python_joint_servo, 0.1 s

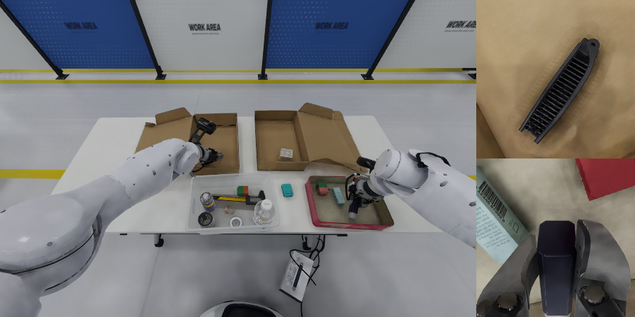R joints -29 -40 21 -68 -6 40 64, 482 -392 46, 11 -4 -99, -41 -91 -1, 23. L joints 12 -75 18 -36 1 -1 -16, 687 152 77, 67 -25 -70, -45 -89 -11, 113. Camera 214 24 682, 58 2 -82, 1 -100 -1
right.servo_j([-0.499, -0.703, 0.370, -1.189, -0.109, 0.700, 1.119])
right.gripper.move(0.023)
left.servo_j([0.210, -1.312, 0.306, -0.634, 0.009, -0.026, -0.287])
left.gripper.move(0.113)

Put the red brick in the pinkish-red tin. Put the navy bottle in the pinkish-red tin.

right.servo_j([-0.513, -0.705, 0.375, -1.173, -0.101, 0.688, 1.102])
right.gripper.move(0.017)
left.gripper.move(0.115)
